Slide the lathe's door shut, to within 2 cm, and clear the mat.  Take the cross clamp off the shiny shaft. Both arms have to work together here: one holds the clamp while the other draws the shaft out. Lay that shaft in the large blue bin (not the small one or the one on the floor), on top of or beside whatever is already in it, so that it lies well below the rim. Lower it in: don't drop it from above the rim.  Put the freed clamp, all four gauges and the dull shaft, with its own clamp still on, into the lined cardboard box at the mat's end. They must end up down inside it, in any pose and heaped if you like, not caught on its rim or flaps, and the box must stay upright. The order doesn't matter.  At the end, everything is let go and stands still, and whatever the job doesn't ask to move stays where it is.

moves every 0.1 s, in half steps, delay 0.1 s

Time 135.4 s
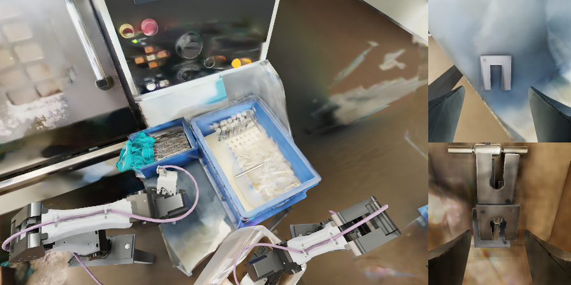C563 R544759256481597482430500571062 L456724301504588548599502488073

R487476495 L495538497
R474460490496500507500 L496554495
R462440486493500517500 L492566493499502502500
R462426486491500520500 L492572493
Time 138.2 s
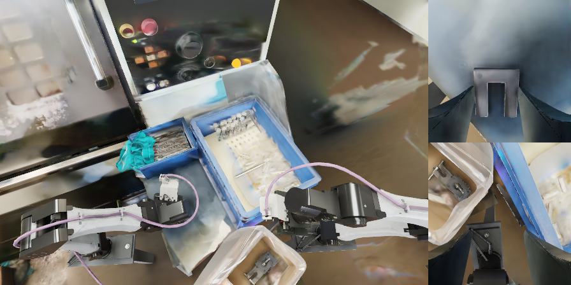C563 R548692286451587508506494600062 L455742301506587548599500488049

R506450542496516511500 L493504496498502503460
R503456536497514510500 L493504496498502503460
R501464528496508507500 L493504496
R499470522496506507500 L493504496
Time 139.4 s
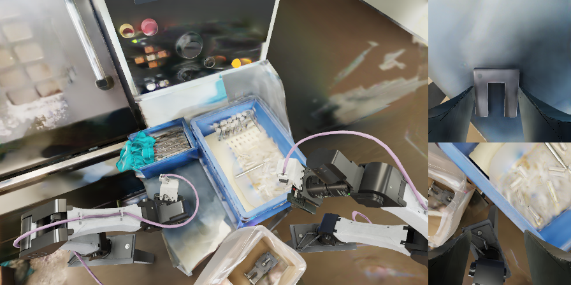C563 R554680299447583518530498595062 L455742301505587548599500488050

R491490504 L495504497
R489494499 L495504497
R489494499 L495504497
R489494499 L495504497
R489494499 L495504497
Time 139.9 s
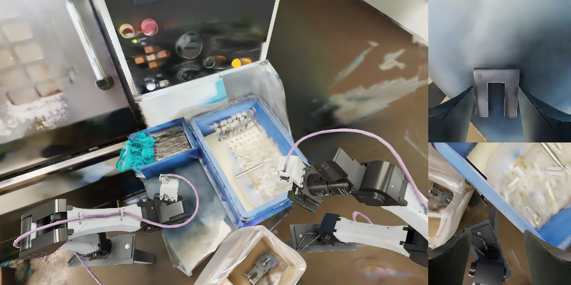C563 R554679300447582519532498595062 L455742301505587548599500488050

R491496500 L495504497
R494496499 L495504497
R497496501 L495504497
L495504497
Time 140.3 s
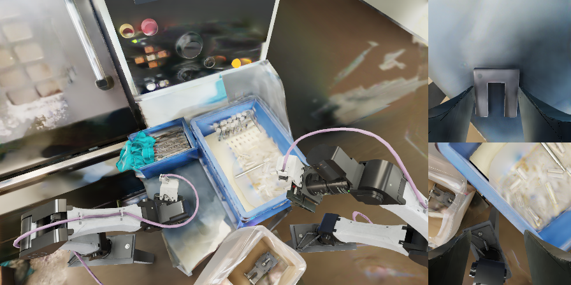C563 R553679300446582518530499595062 L455742301505587548599500488050

L495504497
L495504497
L495504497
L495504497
L498500499
L501498498
L514490503
L524482506
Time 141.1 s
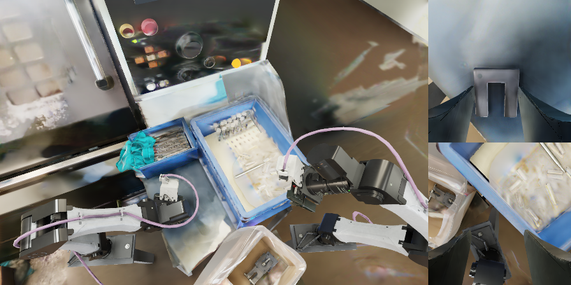C563 R553678300446582518530499595062 L455742301505587548599500488050

L530462508
L534444510
L545416505503502490490
L564392504505504482490
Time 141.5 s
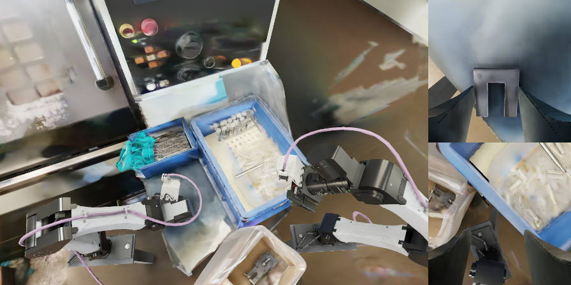C563 R553678300446582518530499595062 L452741300496589545599510487050

L595384489509508475490
L614388472509512471490
L631392459510516469490
L632396452509514471490
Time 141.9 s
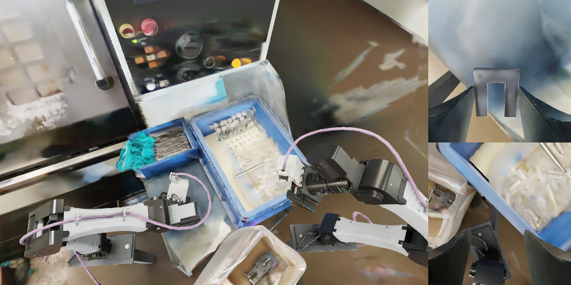C563 R553678300446582518530499595062 L462728296501589545597509479050

L621406455509512471490
L611412461509508471490
L597418465507506474490
L576432478506502476490
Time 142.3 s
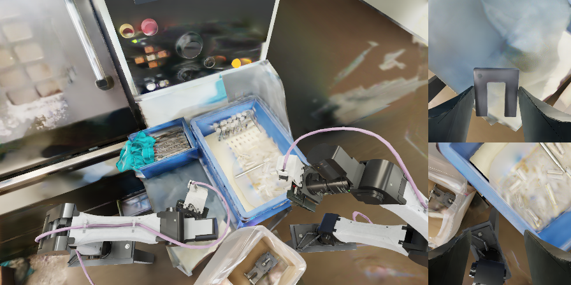C563 R553678300446582518530499595062 L477720287510588546595505469050

L578434475506504476490
L581432470506506476490
L597428458506508473490
L576436471505504475490
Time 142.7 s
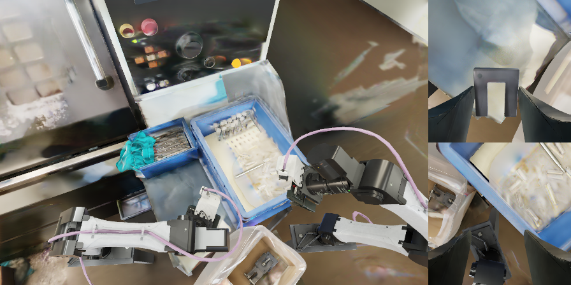C563 R553678300446582518530499595062 L486716282515587547593504463050

L576438471505504475490
L580438467506504476490
L594434454506506473490
L574440466504504477490
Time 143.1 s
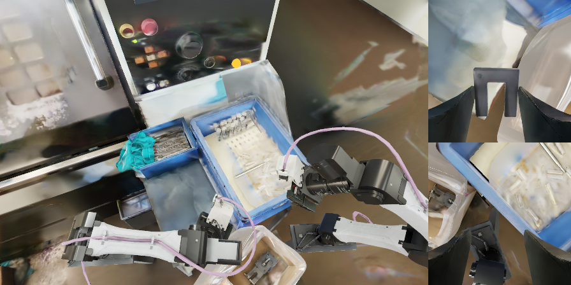C563 R553678300446582518530499595062 L496713276520586547591502458050

L574442466504504477490
L578440463504504477490
L592438451503508474490
L572444462502506476490
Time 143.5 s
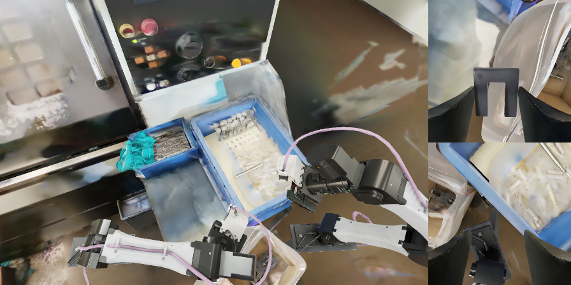C563 R553678300446582518530499595062 L505711269525585547588500453050

L571444464502506476490
L576442462504506477490
L591442452503510474490
L569448463503508479490
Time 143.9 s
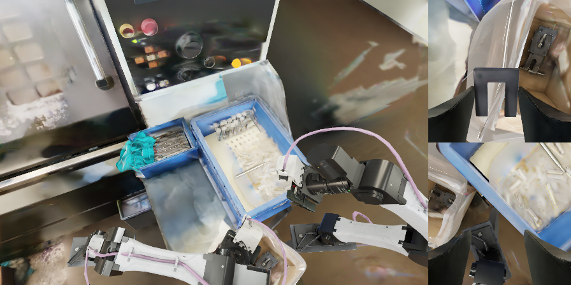C563 R553678300446582518530499595062 L515710263530583546586497449050

L564464467503512479490
L570472468501516478490
L584482460501520478490
L563476469501516482490
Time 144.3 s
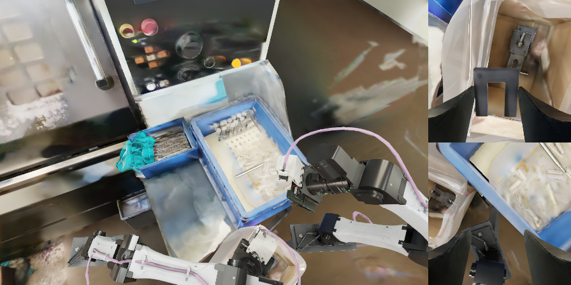C563 R553678300446582518530499595062 L525712257536582545582494443050

L557492472498518483490
L557500477496520479490
L557516477496524482490
L526512487499518493490
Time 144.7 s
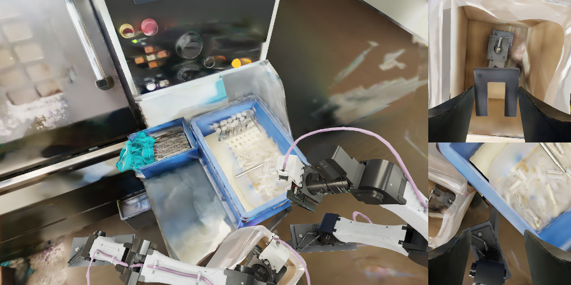C563 R553678300446582518530499595062 L534719253545579540576489436050

L525514489498518492490
L531528490496518491490
L529538489497518494490
L527542492497516494490
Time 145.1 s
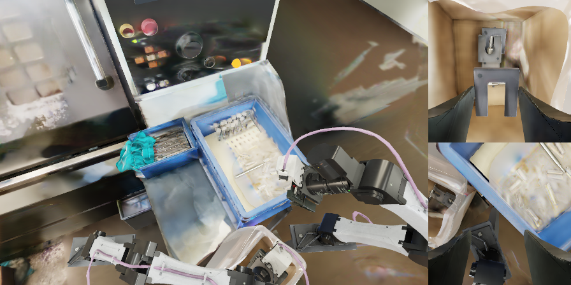C563 R553678300446582518530499595062 L537729250550579535569488429050

L525554496497514496490
L518540501497510498490
L514542503498508499490
L519540504498506495490
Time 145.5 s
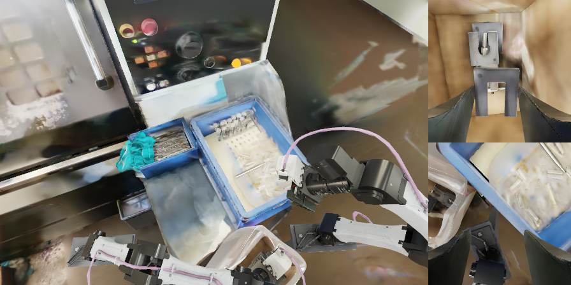C563 R553678300446582518530499595062 L538741249550581531564489424050

L519524504497504494490
L511530504
L513526505497500496490
L516522504498498495490
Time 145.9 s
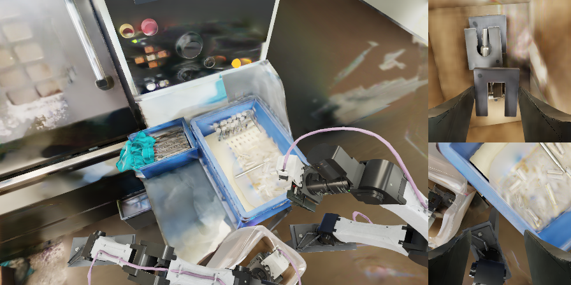C563 R553678300446582518530499595062 L538751249550582529562490422050

L518512505498498495490
L518504505498498492490
L520496505498498492490
L520494505498498492490
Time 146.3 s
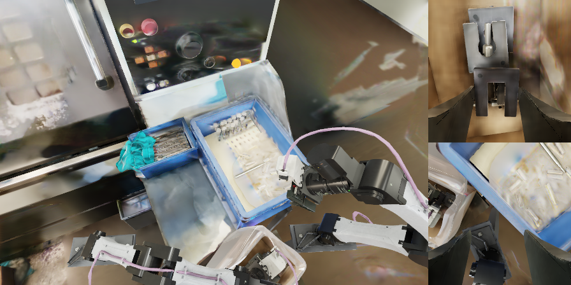C563 R553678300446582518530499595062 L537758249548583530562492422050

L520494505498498492490
L523492504497498489490
L521488503497498489490
L516494504497498494490
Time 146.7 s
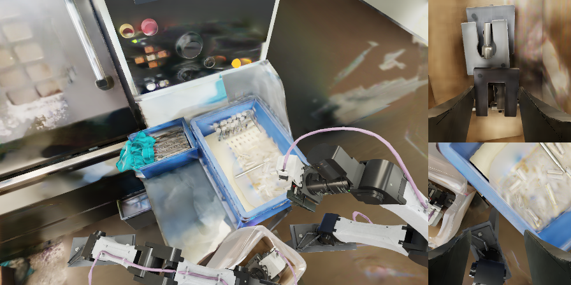C563 R553678300446582518530499595062 L537760249548582530562491422050

L513500505
L513500505
L513500505
L513500505
L513500505
L510500503
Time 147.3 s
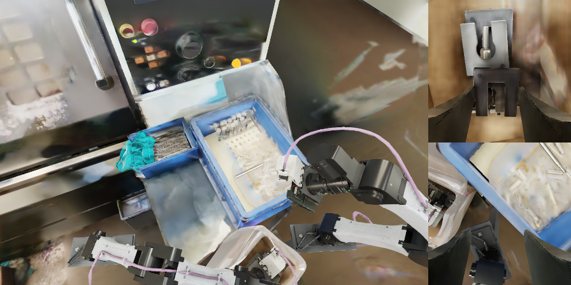C563 R553678300446582518530499595062 L538760249550582530563490423050

L506500501
L504500500
L505494498499500497515
L505494498499500497515
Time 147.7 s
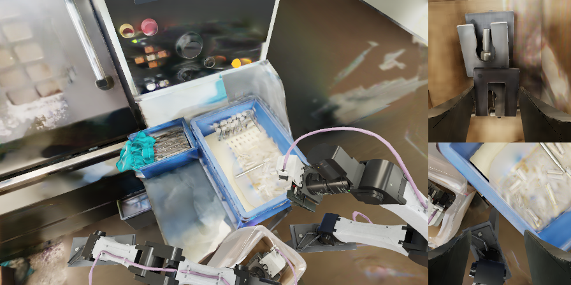C563 R553678300446582518530499595062 L539760250550582530563490423050

L505496498499500497513
L505488498
L505482498
L505484498
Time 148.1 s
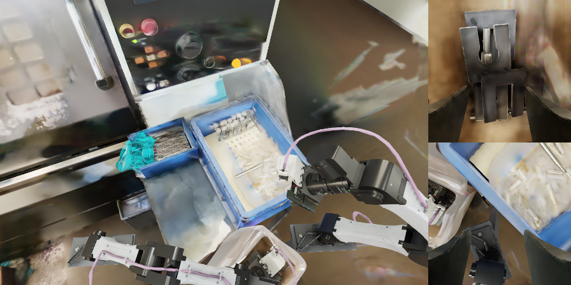C563 R553678300446582518530499595062 L538762250549582529563490423063

L505484498
L505484498
L504484497
L504486497
L504486500
L503486499
L504486497
L503488499
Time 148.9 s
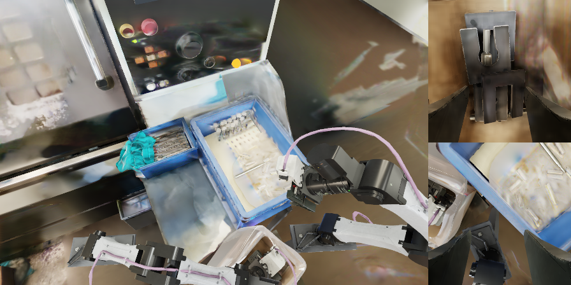C563 R553678300446582518530499595062 L539762250549582529563490423063

L503488499
L503488499
L503488499
L503490499
L501492498
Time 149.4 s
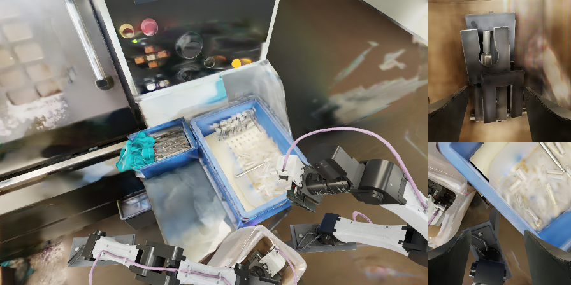C563 R553678300446582518530499595062 L539761250550581530563489423063

hold
hold
hold
hold
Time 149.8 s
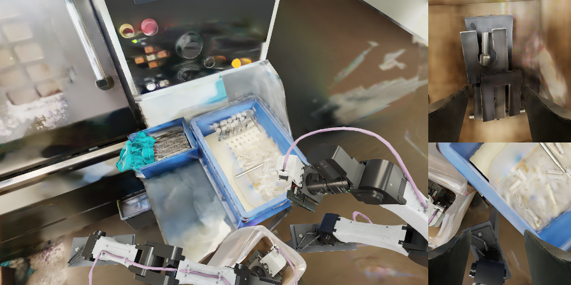C563 R553678300446582518530499595062 L539760250550581529563489423063

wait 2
L502496501
L504492500
L508474498
L516456495
L526422494498500492500
L531400494496500486500
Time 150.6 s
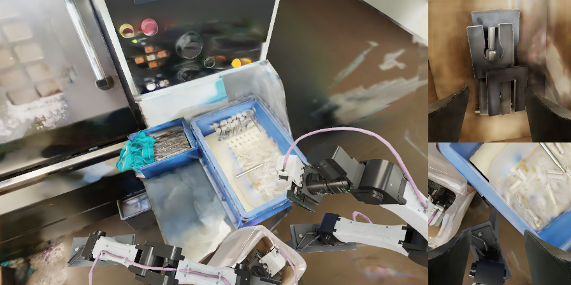C563 R553678300446582518530499595062 L538759251547583530563492423063

L528380495497500485500
L529366493496500482500
L528358495496500479500
L524360495496500479500
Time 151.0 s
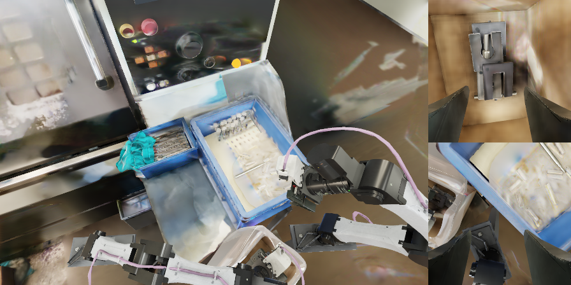C563 R553678300446582518530499595062 L539743250550581529563489423063

L521356496497500480500
L518354496497500480500
L518362496497500477500
L515372497497500477500
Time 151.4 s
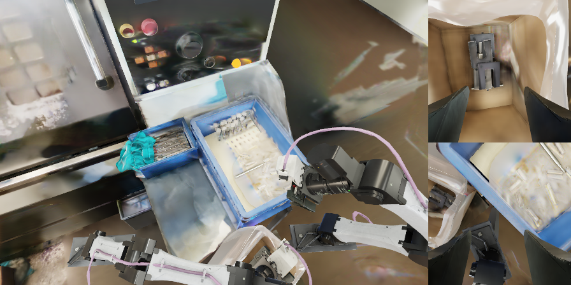C563 R553678300446582518530499595062 L541723250556577529562483423063

L513402498497500485500
L512430500500500488500
L511460497499500493500
L508480498
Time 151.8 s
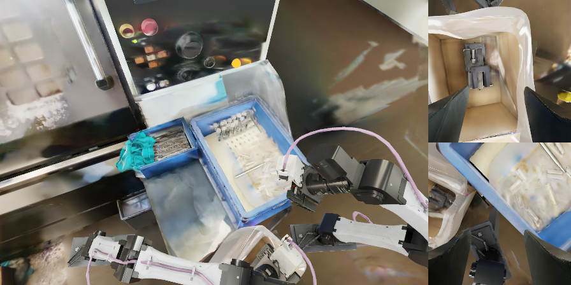C563 R553678300446582518530499595062 L542709250562573528561478424063

L508486498
L509492496
L508496498
L508494498
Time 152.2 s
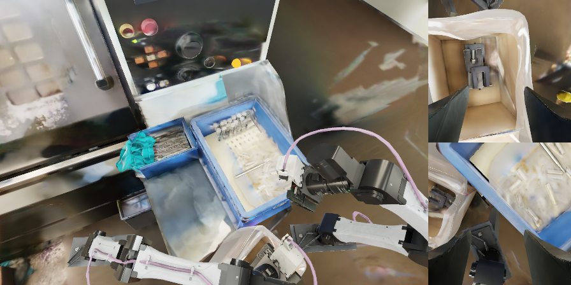C563 R553678300446582518530499595062 L542707250562573528561477424063

L506498497
L504506497
L501514498
L501514498
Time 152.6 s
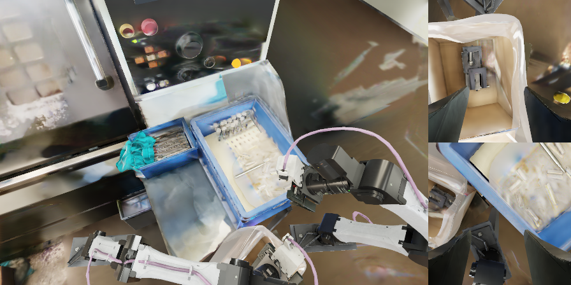C563 R553678300446582518530499595062 L543705250564572528560476424063

L501514498
L501514498
L501514498
L501514498
L501512498
L501508498
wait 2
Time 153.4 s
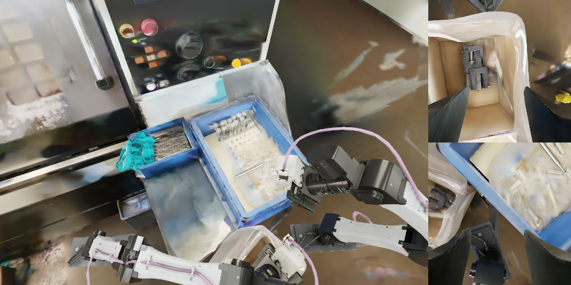C563 R553678300446582518530499595062 L543707250563573528561477424063

hold
hold
hold
hold
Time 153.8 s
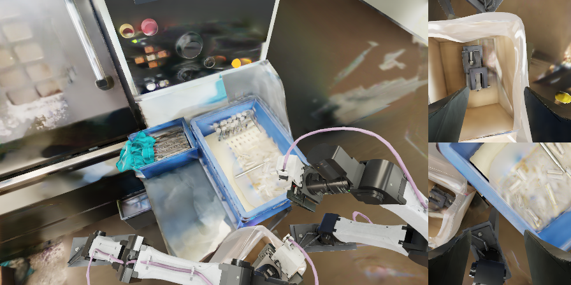C563 R553678300446582518530499595062 L543706250563572528561477424063

hold
hold
hold
hold
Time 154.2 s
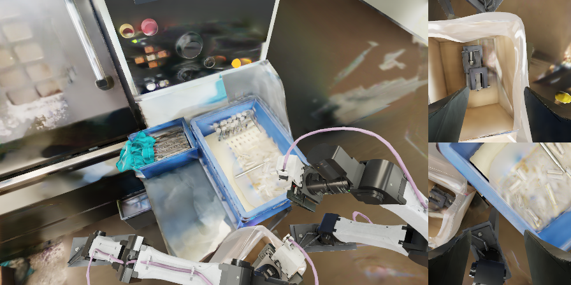C563 R553678300446582518530499595062 L543706250563572528561477424063

done
